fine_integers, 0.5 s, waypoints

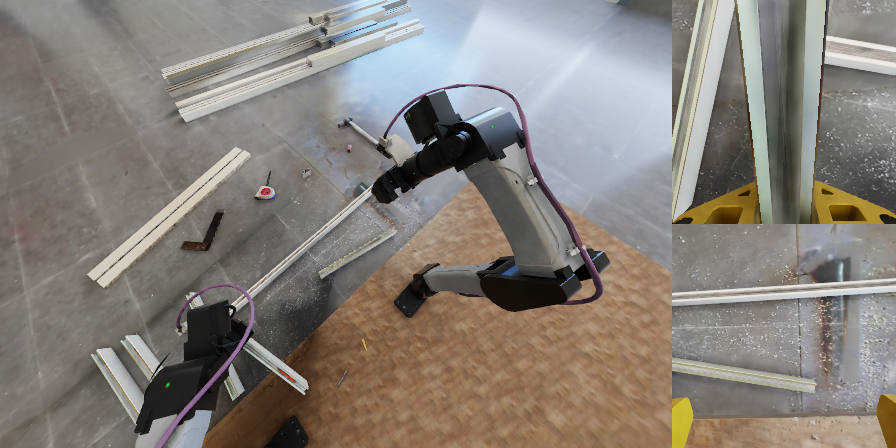R 269 -361 314, 44 -1 -90, -3 -100 0, 92. L 284 188 146, 34 9 -94, 20 -98 -2, 18. Camera 128 -32 729, 32 -30 -90, -68 -74 0
26890,-36072,31394,30517,-399,7112,9190,28366,18807,14601,-30244,-3052,-5451,1827

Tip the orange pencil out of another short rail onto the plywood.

26898,-36068,31380,30520,-394,7109,9270,28664,19310,16303,-29845,-3644,-6696,0
